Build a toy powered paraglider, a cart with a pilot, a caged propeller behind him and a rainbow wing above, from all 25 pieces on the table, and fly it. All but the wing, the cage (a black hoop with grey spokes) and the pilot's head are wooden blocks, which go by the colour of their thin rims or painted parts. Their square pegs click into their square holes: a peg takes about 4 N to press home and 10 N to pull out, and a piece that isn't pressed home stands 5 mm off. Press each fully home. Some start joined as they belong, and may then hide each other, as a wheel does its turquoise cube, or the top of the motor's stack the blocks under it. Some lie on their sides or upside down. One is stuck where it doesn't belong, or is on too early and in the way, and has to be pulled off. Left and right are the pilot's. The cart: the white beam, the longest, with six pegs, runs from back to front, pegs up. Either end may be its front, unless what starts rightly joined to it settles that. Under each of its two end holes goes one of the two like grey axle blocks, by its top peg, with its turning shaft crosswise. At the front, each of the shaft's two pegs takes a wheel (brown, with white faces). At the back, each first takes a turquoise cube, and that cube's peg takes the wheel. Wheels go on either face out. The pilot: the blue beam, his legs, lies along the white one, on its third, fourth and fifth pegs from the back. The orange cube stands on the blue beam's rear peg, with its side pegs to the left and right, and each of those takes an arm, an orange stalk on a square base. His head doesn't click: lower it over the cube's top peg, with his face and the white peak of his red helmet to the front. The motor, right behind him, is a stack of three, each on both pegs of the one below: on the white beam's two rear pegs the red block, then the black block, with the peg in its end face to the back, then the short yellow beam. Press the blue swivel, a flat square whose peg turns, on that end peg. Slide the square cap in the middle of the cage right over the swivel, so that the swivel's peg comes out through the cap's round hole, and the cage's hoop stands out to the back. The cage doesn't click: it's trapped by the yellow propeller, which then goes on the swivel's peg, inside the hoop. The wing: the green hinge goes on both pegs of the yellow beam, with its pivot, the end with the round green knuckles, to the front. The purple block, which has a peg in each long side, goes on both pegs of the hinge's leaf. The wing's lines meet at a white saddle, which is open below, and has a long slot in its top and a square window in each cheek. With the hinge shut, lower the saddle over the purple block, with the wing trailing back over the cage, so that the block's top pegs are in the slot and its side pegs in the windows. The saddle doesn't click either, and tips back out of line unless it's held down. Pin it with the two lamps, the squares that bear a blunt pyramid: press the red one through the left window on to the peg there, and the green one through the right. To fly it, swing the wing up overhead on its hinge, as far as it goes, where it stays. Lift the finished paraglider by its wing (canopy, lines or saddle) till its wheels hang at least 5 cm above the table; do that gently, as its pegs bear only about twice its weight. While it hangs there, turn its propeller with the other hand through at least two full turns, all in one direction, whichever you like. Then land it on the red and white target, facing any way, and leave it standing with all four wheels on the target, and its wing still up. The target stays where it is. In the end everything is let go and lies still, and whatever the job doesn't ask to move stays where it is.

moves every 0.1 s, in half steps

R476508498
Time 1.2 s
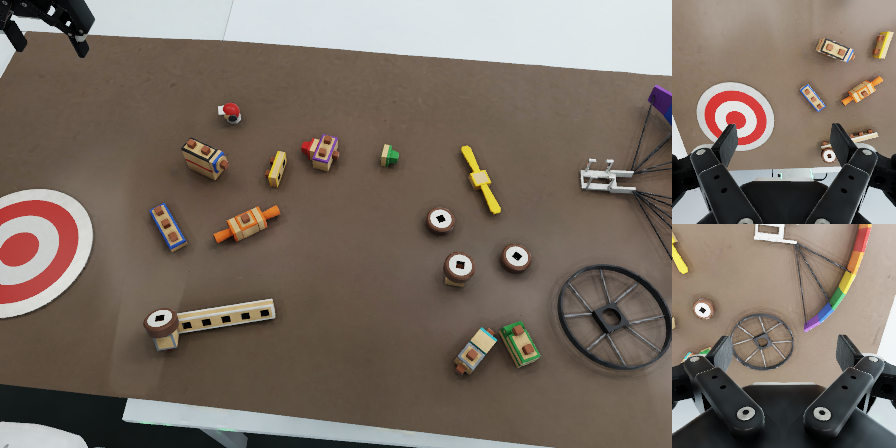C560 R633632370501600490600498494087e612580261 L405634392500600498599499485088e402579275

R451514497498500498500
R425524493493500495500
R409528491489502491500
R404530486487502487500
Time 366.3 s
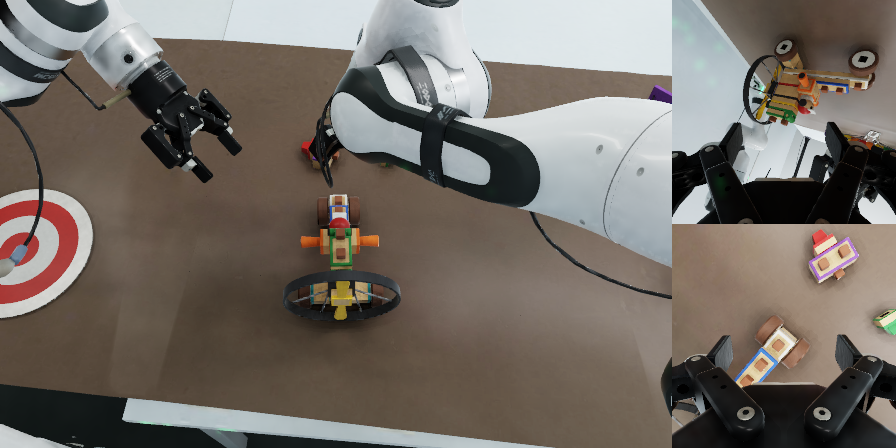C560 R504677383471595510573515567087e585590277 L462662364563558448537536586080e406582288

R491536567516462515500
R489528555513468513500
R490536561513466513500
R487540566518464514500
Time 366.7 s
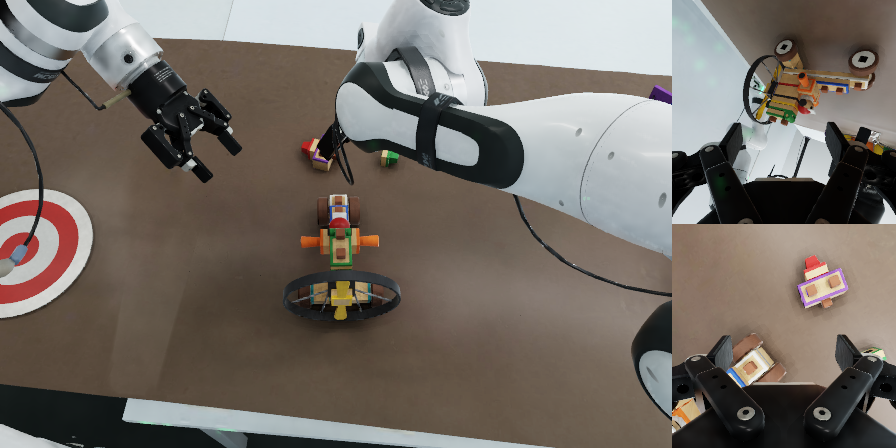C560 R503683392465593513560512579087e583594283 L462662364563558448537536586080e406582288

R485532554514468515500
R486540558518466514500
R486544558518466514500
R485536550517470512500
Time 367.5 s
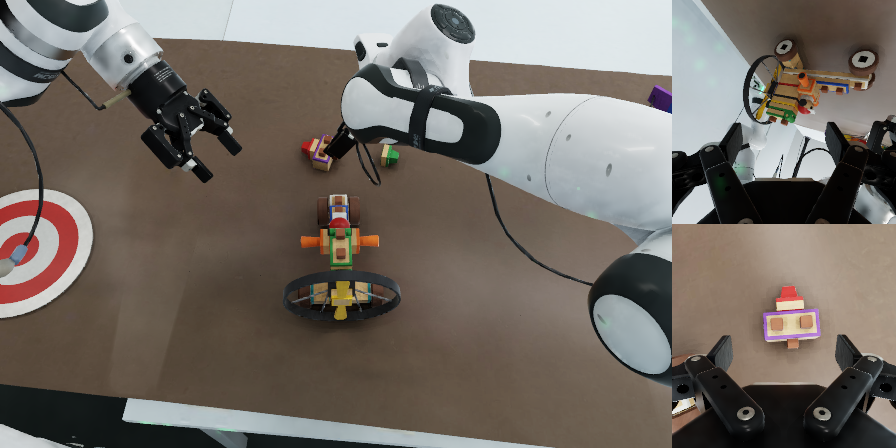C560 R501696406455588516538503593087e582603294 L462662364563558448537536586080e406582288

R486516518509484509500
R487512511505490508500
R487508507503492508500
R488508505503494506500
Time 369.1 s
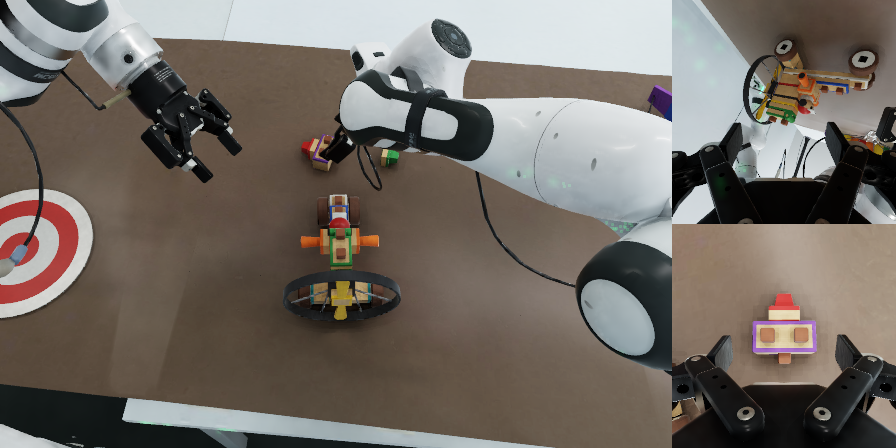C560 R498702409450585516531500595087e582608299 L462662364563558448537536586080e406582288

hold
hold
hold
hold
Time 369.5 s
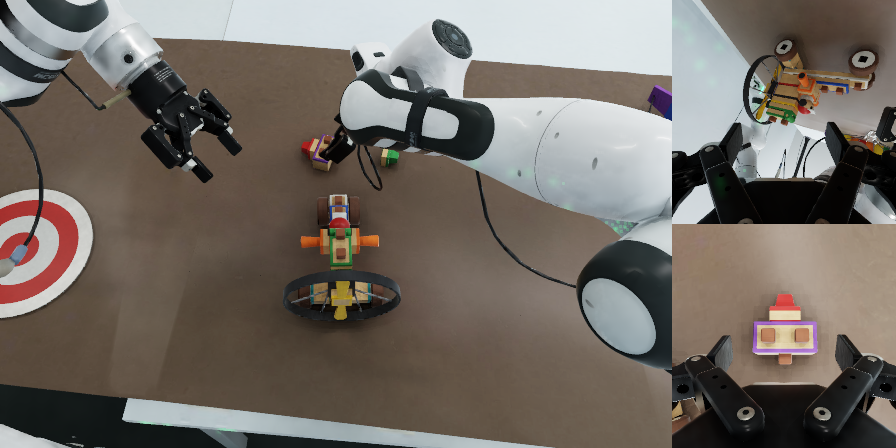C560 R498702409449585516531500595087e582608299 L462662364563558448537536586080e406582288

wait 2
R496512500
R494526503
R490536503
R488540505
R486538505
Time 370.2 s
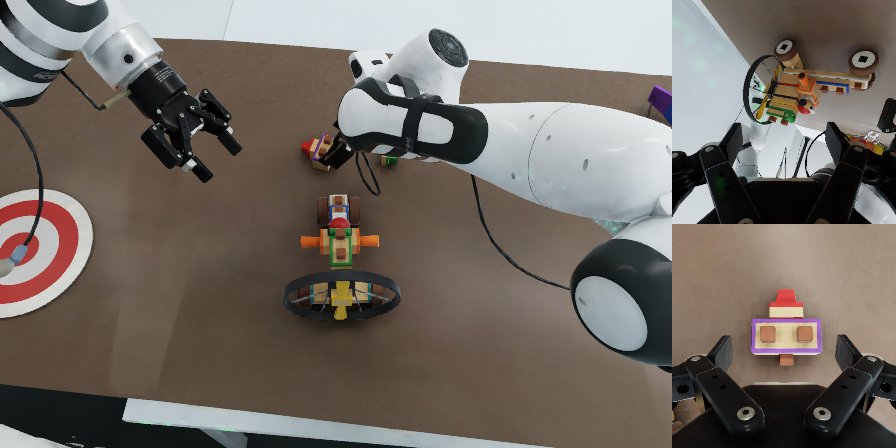C560 R498707408450585516531501595087e582610301 L462662364563558448537536586080e406582288

R486530505
R486524505
R488518505
R488516505
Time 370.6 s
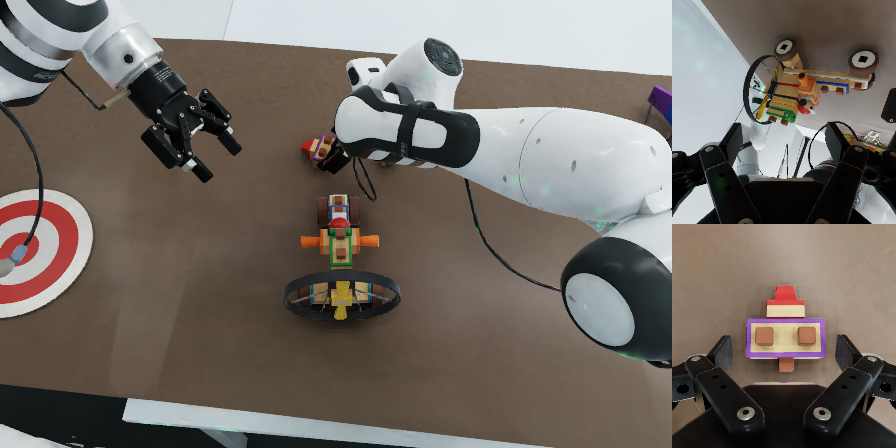C560 R497711409449585516531501595087e581613302 L462662364563558448537536586080e406582288

R488516503
R488514503
R490508503
R492502503
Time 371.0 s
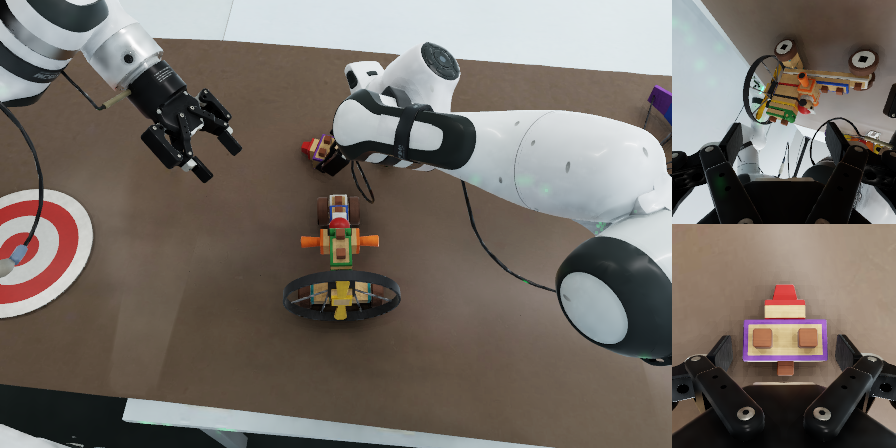C560 R496713409449585516531501595087e581614303 L462662364563558448537536586080e406582288

R494498501
R494498501
R496498498
R496500498
R496500498
R496500498
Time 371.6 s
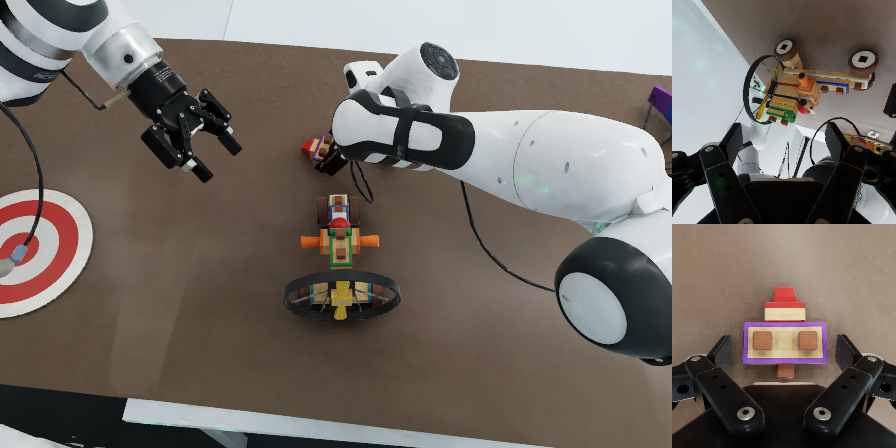C560 R495713409449585516531501595087e580614303 L462662364563558448537536586080e406582288

R498500500500500498460
R500500500500500498460
R502500502500500498460
R504502502500500498460
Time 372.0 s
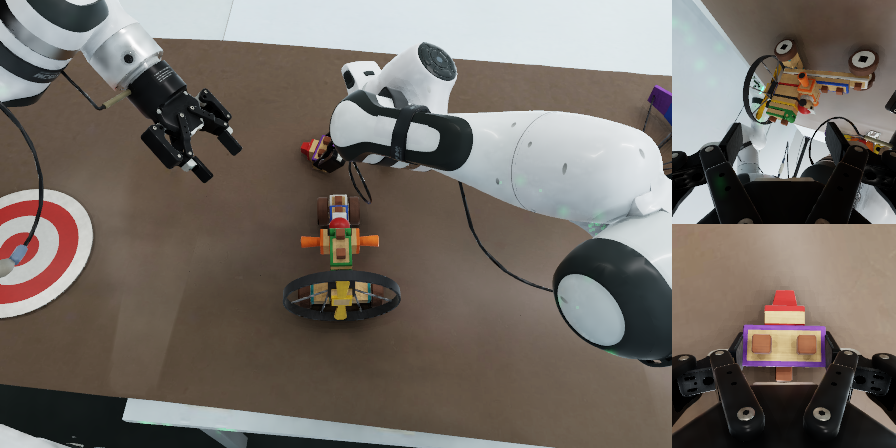C560 R495713409449585516531500595064e580615303 L462662364563558448537536586080e406582288

R504502502500500498460
R504502502500500498460
R504502500498500498460
hold
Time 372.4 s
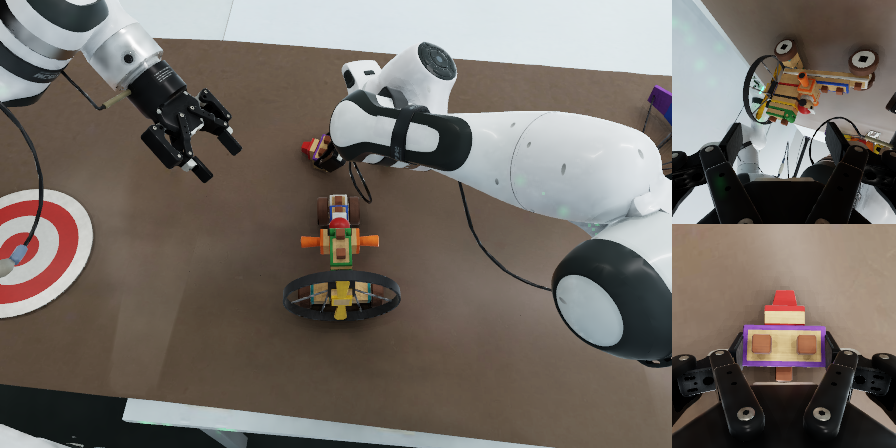C560 R495713410450585517531500595064e580615303 L462662364563558448537536586080e406582288

hold
hold
hold
hold
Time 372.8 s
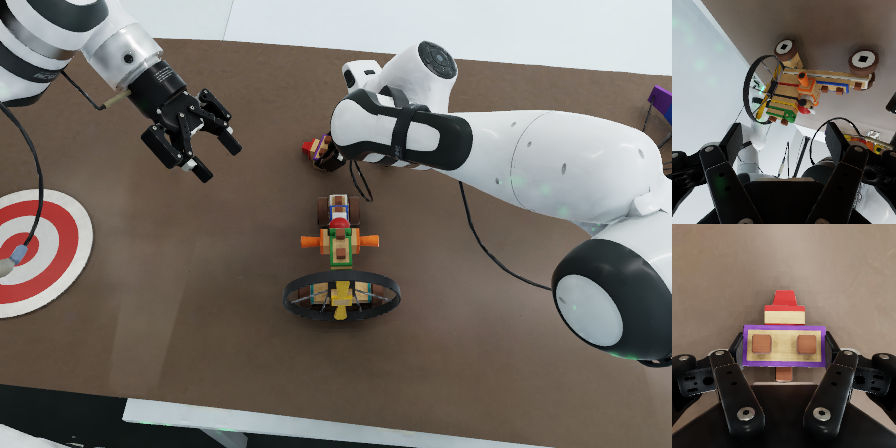C560 R495713410450585516530500595064e580615303 L462662364563558448537536586080e406582288

hold
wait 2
R500478498500500502490
R498454498
R495428486501492514490 L504504516504494496500
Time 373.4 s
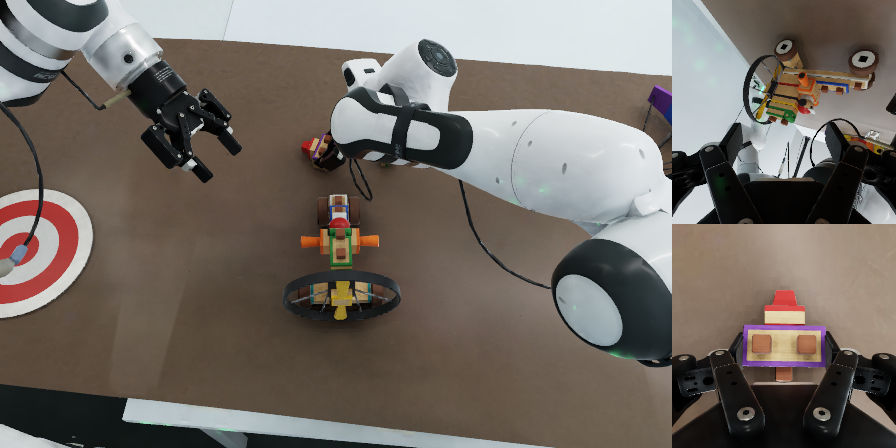C560 R495712410450585516530501595064e580615303 L462662364563558448537536586080e406582288

R493404475503484526490 L507508531509488493500
R491392453504476536490 L509516551517478488491
R495390434506472542490 L510526561522472484491
R506414435505478532490 L505526546519476486491
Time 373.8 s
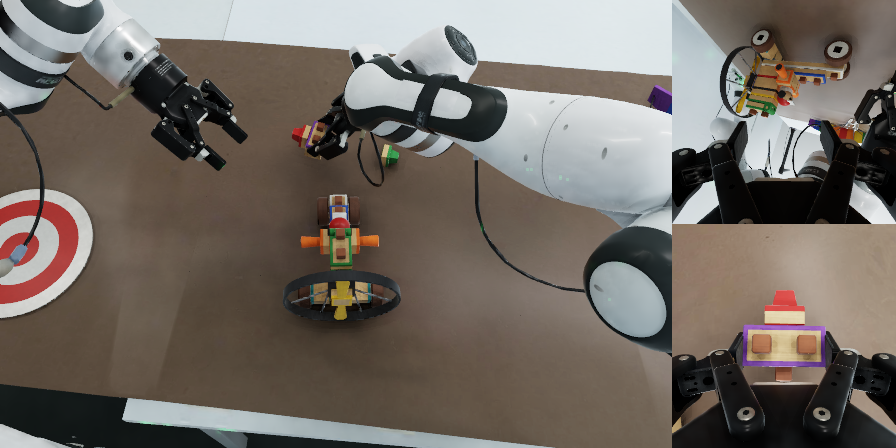C560 R491699407435575511521504598064e586611303 L465663372571557459529528591071e406582288

R504424423507478531490 L506528540521476486500
R499428412507478531490 L510526541525474485500
R498440420509480527490 L507522533523478488500
R502440417509480527490 L513526531523478488500
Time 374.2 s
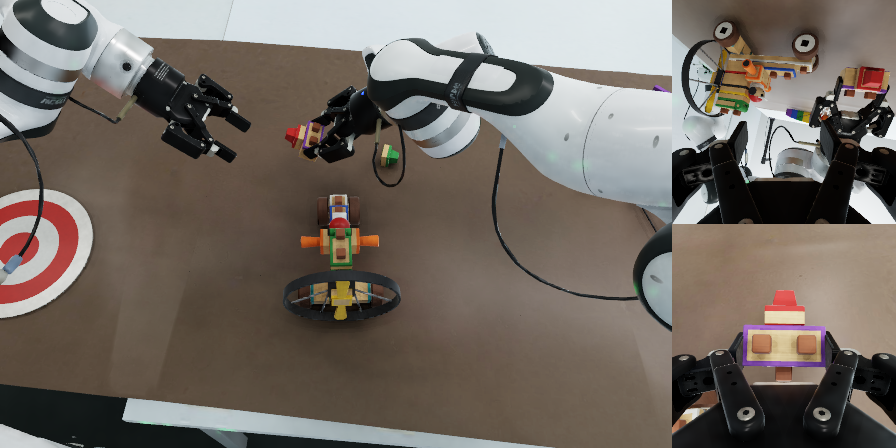C560 R489691399423563505511505599064e594606301 L467665379580555474519518596071e405582286

R502444419509482527490 L517526528523478488500
R502446421509484525490 L521528528521478490500
R507454427508488521490 L526530519521480490500
R508460437508490515490 L527528513521480492500
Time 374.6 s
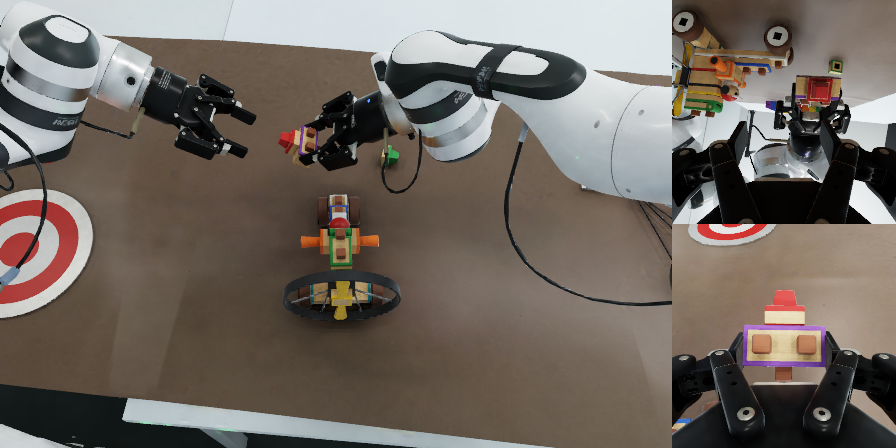C560 R487685393415553501503504600064e598603300 L470668384585551487509510599071e405581285

R510466443509492511490 L527526507519482494500
R511472453509496507490 L520522502518486496500
R512478463506498503490 L518518496514492499500
R515484468 L516516496510496501500
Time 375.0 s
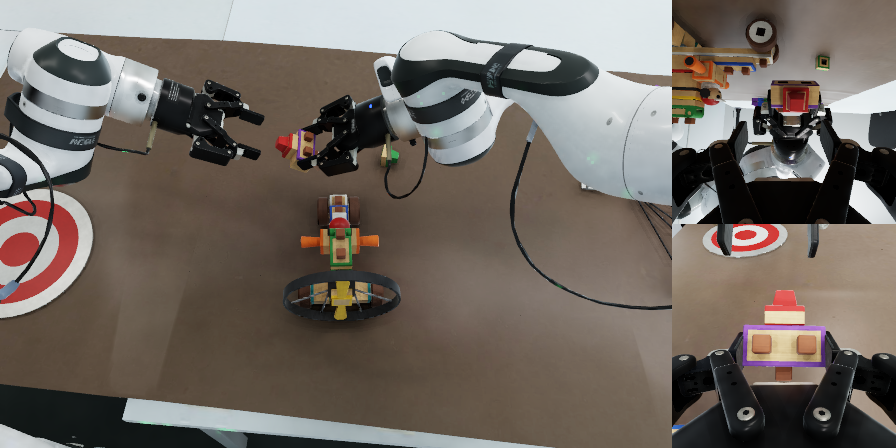C560 R486682388413549499500502600064e600601298 L474671385588548497501504600071e405581283

R516486474 L516516496508498501500
R516486476 L518516498508500501500
R516486478 L520518498508500501500
R516486478 L516518498508500501500
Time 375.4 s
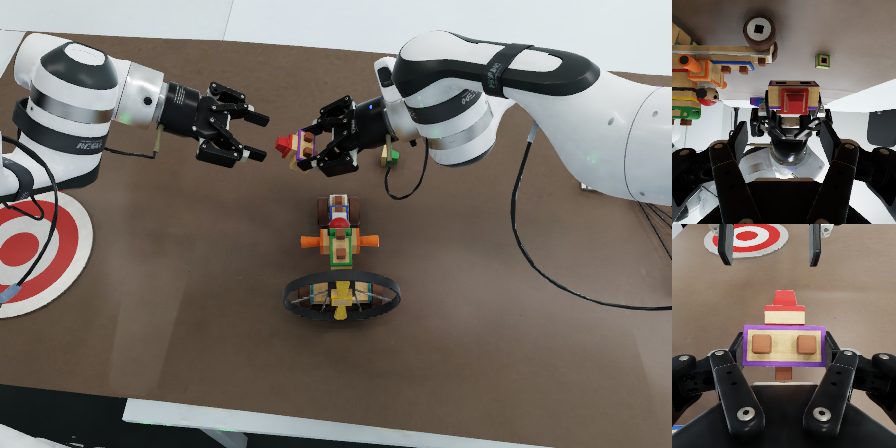C560 R486682388412548499500502600064e600601297 L476671385588548499500503600071e405581282

R516488478 L510516499508500501500
R514494480 L506516499506500503500
R509500485 L502514500506500503500
R501504494 L502514500506500503500
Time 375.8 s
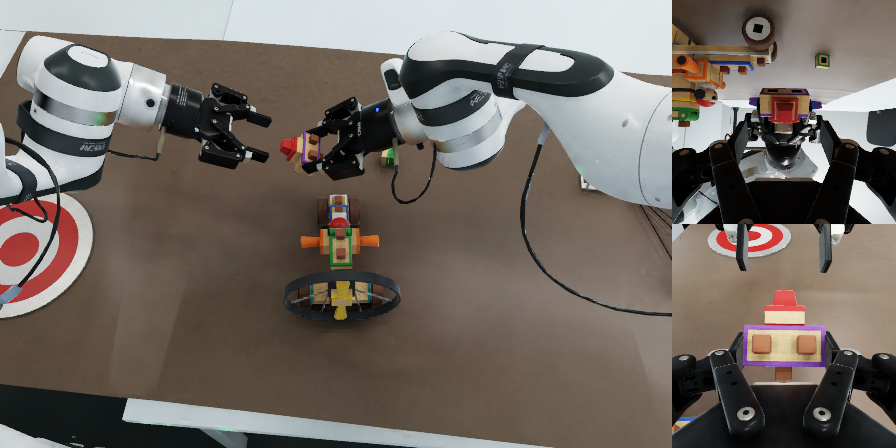C560 R488680385413549500500500600064e601598294 L476672385588548499500502600071e406581282

R498504500 L504514500506500503500
R495504507 L504510498
R495502509 L502506498
R495502509
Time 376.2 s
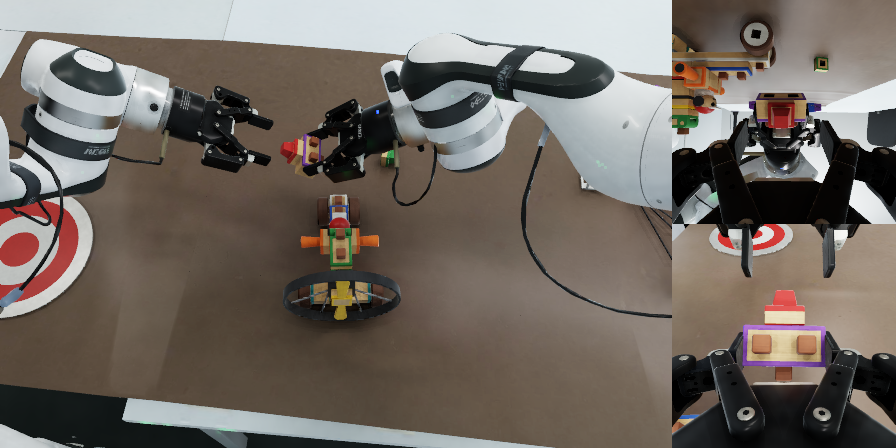C560 R489680384413549499500500600064e601597294 L477673385587549500500500600071e406581282

R495502509
R495502509
R495502509
R495502509
R495502509
R495502509
R495502507
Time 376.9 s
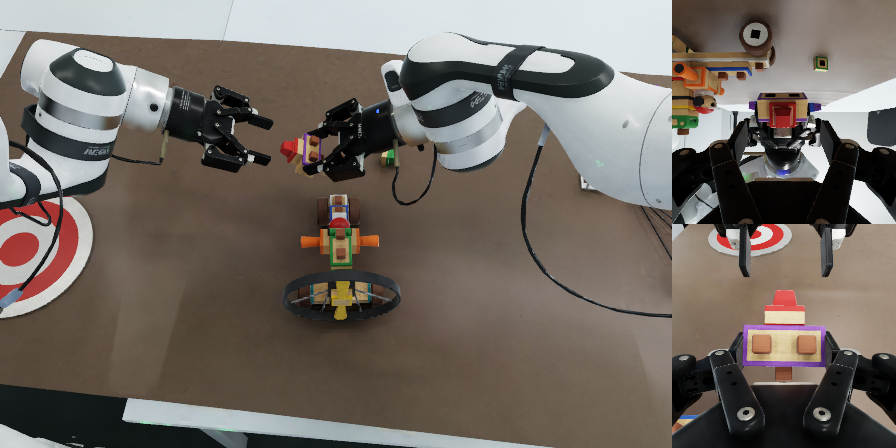C560 R489681385413549500500500600064e601598294 L477673385587549500500500600071e406581282

R494502505
R496502502
R496500500
hold
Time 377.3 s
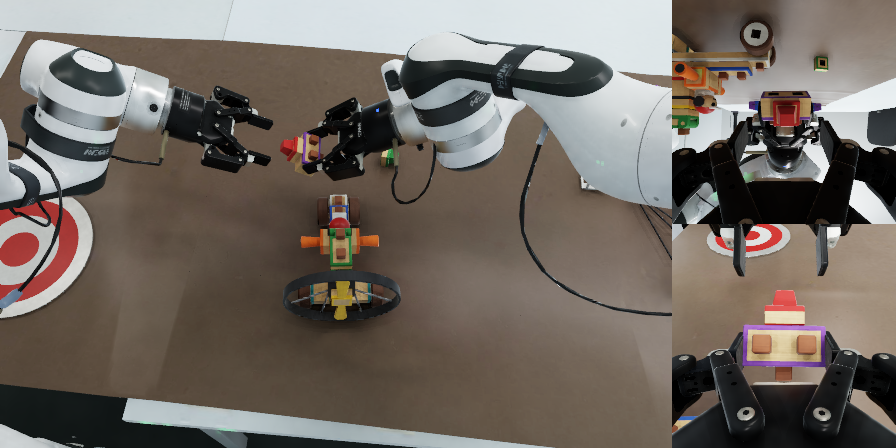C560 R488681385412548500500501600064e601598295 L477673385587549500500500600071e406581282

hold
hold
hold
hold
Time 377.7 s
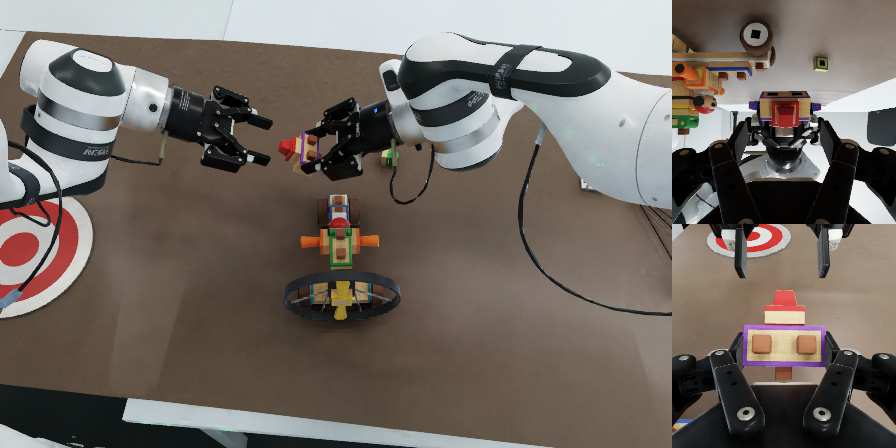C560 R488681385412548500500500600064e601598295 L477673385587549500500500600071e406581282

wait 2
L510506501498502500500
L520510502498504502500
L528516501
L536520502
L537524504
L535528509
